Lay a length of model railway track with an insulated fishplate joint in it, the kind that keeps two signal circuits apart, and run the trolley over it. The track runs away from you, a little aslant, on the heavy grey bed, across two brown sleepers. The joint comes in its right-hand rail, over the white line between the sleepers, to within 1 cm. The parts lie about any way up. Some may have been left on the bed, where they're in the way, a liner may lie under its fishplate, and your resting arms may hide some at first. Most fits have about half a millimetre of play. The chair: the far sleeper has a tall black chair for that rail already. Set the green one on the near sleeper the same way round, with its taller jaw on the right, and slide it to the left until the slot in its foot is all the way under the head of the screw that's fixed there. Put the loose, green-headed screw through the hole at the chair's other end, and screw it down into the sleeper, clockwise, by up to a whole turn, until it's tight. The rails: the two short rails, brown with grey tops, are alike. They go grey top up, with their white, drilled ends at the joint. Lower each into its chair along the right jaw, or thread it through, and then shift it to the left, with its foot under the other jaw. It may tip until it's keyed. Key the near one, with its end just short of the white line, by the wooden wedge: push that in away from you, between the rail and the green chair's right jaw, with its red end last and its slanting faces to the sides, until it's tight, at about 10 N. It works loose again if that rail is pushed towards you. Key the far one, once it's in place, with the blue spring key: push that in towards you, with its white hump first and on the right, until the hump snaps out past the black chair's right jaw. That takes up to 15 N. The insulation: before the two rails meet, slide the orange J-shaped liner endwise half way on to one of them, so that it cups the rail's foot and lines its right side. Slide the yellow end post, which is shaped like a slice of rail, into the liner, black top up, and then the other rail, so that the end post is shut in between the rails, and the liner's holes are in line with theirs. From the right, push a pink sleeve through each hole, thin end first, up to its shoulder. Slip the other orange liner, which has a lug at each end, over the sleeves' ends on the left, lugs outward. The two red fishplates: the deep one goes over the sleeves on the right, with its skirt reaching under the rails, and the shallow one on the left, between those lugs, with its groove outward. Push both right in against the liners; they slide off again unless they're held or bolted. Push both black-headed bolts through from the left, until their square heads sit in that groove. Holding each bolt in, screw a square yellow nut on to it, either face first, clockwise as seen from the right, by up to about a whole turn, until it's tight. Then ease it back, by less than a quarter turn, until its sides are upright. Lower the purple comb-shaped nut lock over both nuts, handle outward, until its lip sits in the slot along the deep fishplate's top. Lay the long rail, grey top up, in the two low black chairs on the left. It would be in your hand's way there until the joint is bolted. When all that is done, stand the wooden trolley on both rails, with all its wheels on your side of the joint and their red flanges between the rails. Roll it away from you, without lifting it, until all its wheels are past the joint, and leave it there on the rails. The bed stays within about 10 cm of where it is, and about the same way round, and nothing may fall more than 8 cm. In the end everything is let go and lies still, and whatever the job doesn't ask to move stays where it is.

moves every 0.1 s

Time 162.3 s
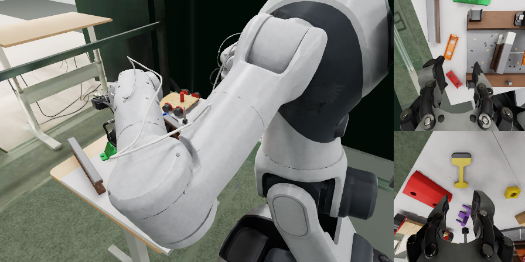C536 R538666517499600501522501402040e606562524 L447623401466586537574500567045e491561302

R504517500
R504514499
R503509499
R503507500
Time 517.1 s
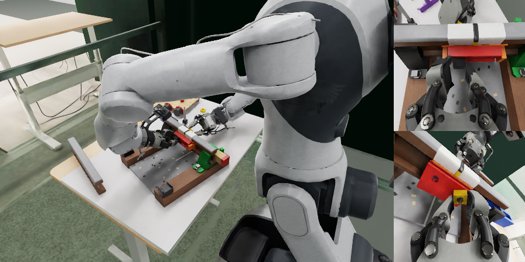C536 R494651453425503434446439558022e594592506 L482652441565550557566499425020e467558365

R499498500486501488490
R499498500485500488490
R499498500485500488490
R499498500485501488490
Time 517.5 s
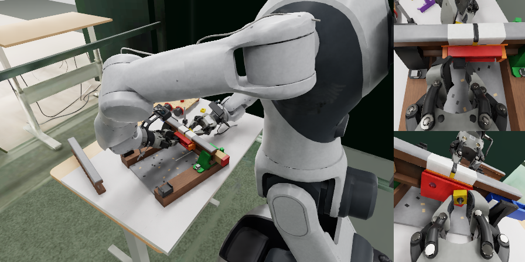C536 R494651452425503434437464569022e595593506 L482652441565550557566499425020e467558365

R499498500485501488490
R499498500486501488490
R499498500485501488490
R499497500491500493476
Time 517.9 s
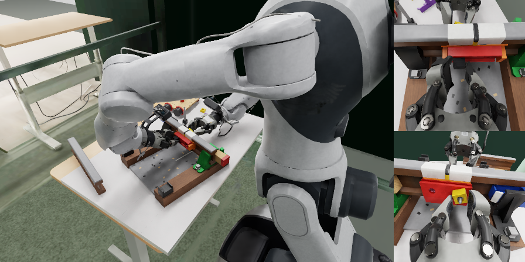C536 R494652452425504434434489574026e595593505 L482652441565550557566499425020e467558365

R498497500497500499475
R498497500499500500475
R498497500499500501475
R498497500
R498497500
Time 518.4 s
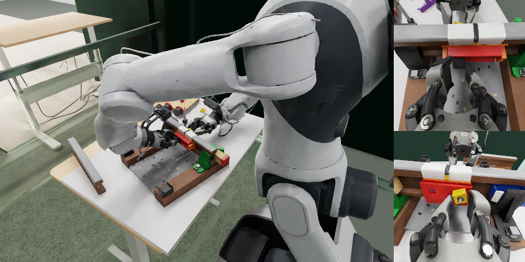C536 R494652452425503434434490574026e595593505 L482652441565550557566499425020e467558365

R498497500
R498497500
R498497500
R499497500
R499497500
R499497500
R499497500
R499498500505500505490
R499499500511500510490
R500499499513500512490
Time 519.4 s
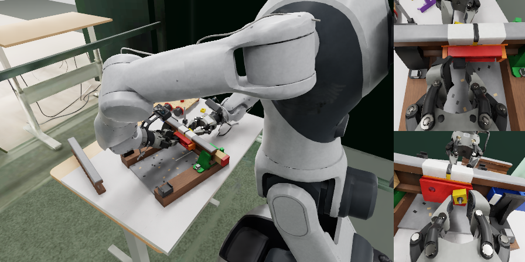C536 R494651452425503434436476573024e595593505 L481652441565550557566499425020e467558365

R500499499513499512476
R500500500514499512478
R500500500514499512479
R500500500514499512479
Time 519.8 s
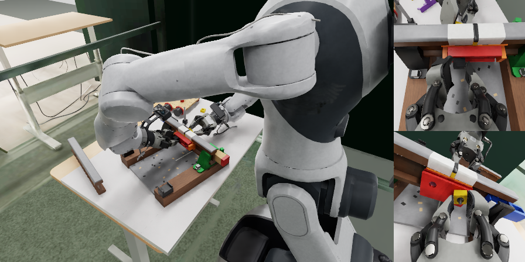C536 R494651452425502434442451565022e595593505 L481652441565550557566499425020e467558365

R500500500514499512490
R500501500514499512490
R500501500514500512490
R500501500514500512490
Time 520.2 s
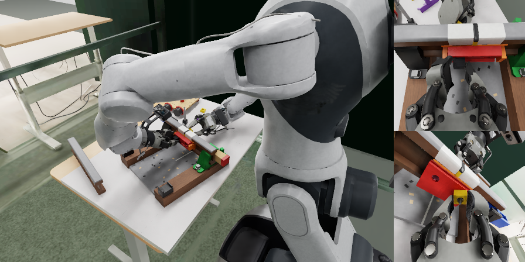C536 R494651453424502434452430553022e595593506 L481652441565550557566499425020e467558365

R501501500514499511490
R501501500514499511490
R501501500514499512490
R501501500514500512490
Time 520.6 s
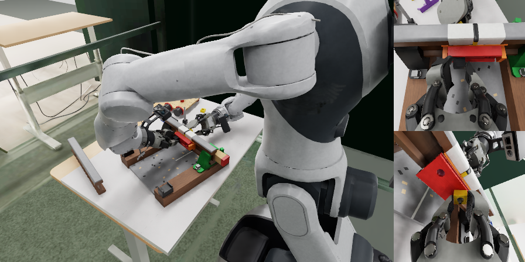C536 R494651453425502434466413536022e594592506 L481652441565550557566499425020e467558365

R500502500514500512490e493495504
R501502500514499511490e493495504
R501502500515499511490
R500501500514500512490
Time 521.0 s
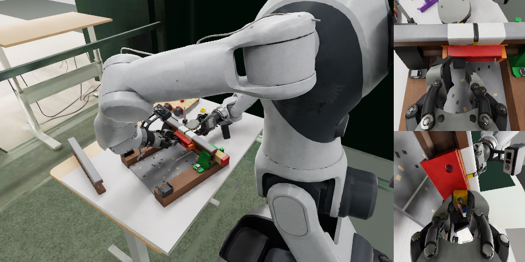C536 R494651453424502435482403517022e592591507 L481652441565550557566499425020e467558365

R501501500513499512490
R501501500514499511490
R501502500514500511490
R501501500508500507490
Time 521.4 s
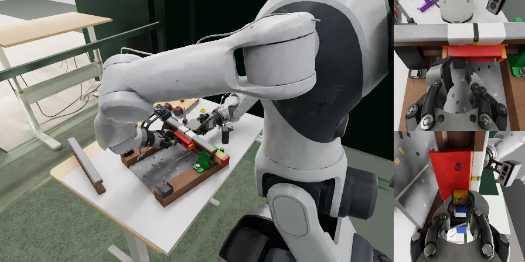C536 R494651453424502435498400499022e592590508 L481652441565550557566499425020e467558365

hold
hold
hold
hold
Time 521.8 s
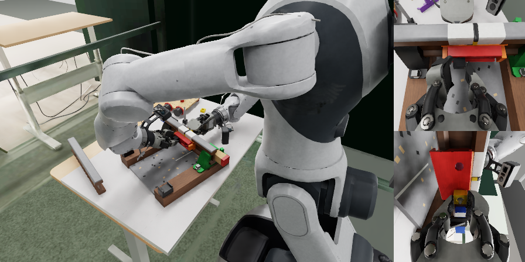C536 R494651453424502435499400498022e592590508 L481652441565550557566499425020e467558365

hold
hold
R500501500500500500514
R500501500500500500510
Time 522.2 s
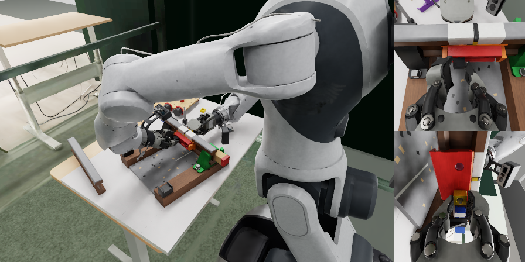C536 R493651453425502434499400498027e591590507 L481652441565550557566499425020e467558365

R500501500500500499508
R501502502
R501502503
R501502504
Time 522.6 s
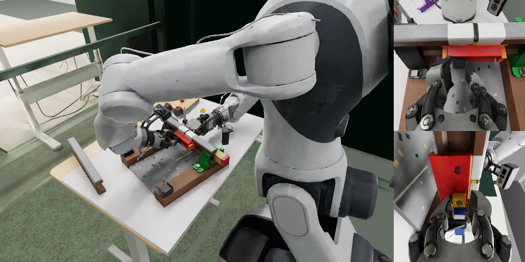C536 R493651452425502434499400498031e591590507 L481652441565550557566499425020e467558365

R501503504
R500503505
R500503505
R500502504
R500502503
R500502504
R500502504
R500502503
R500502503
R500502504
R500502504
R500502503
R500502503
R500502504
R500502504
R500502503 L500500500500500500514
R500502503 L500500500500500500510
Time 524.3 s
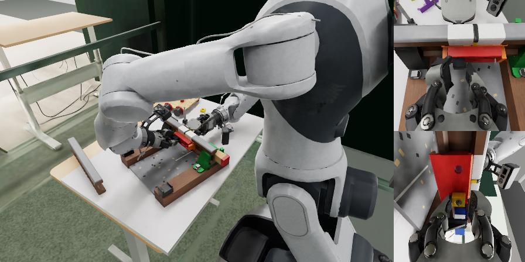C536 R494651452425502434499400498031e591590507 L482652441565550557566499425025e467558365

R500502504 L499500500500500500507
R500502504 L497501499
R500502503 L497501499
R500502503 L498501499
R500502504 L497501499
R500502504 L497501499
R500502503 L497501499
R500502503 L498501498
R500502503 L498501498
R500502504 L498501499
R500502504 L498501499
R500502503 L498501499
R500501503 L498501499
R501501503 L498501499
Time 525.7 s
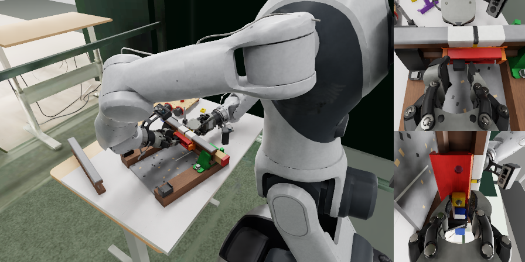C536 R494651452425502434499400498031e591590507 L482652441565549557566499425029e467558365

R501501503 L498501499
R500502504
R500502503
R500502503
R500502503
R500502503
R505502507 L495496495
R510501511 L490493491
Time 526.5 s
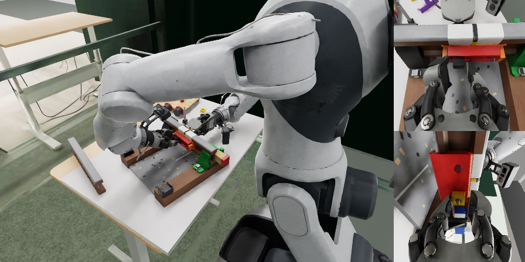C536 R494651453425502434499400498031e592590508 L481651440565550557566499425029e466557363

R516501520499501499500 L483487486499497500500
R520501525 L480484482498496500500
R514501525494504493500e521498504 L482485482496490501500
R505498522488506489500e519499502 L486487485494484501500
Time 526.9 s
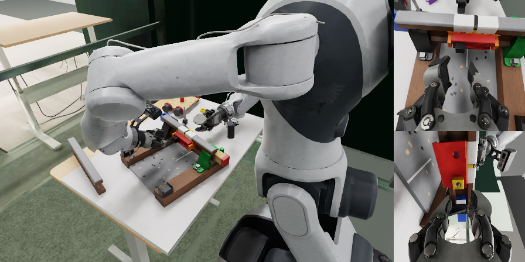C536 R500650461423502436493400505031e598588510 L473647433558553562575496434029e464551355

R500495520486507489500 L489486486494482500500
R499496520487506489500 L489486487495482500500
R499496520487506489500 L490486485494482500500
R499496521487506489500 L490487485494482500500
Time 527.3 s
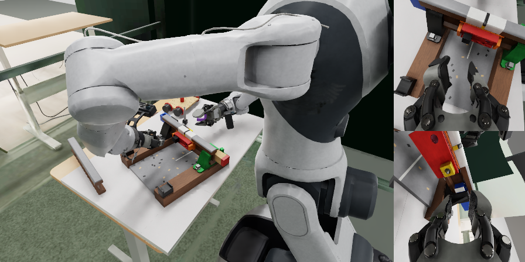C536 R499648468418502442479406527031e602587511 L468642428539560570590491457029e465542339

R499496520487505489500 L489486486494482501500
R499497520487506489500 L489487485494482500500e508480472
R498498520487506489500 L490486486494482500500e509482474
R499499520487506489500 L490488485493482501500
